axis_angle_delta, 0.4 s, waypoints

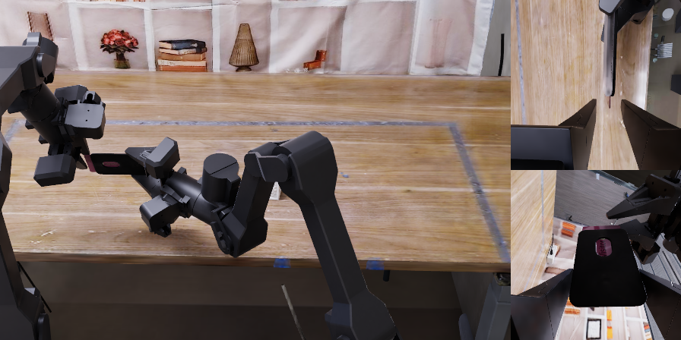R 353 133 165, 49 85 17, -33 0 94, 61. L 345 221 183, 36 -26 -90, -93 1 -37, 25. Camera -656 -101 855, 82 2 -57, 2 -100 0

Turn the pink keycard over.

right position: 0.0 0.0 0.0; rotation: -0.65 0.76 -0.01 0.1; gripper: 4.0
left position: 0.0 -0.1 0.4; rotation: -0.40 -0.34 0.85 0.4; gripper: 1.3
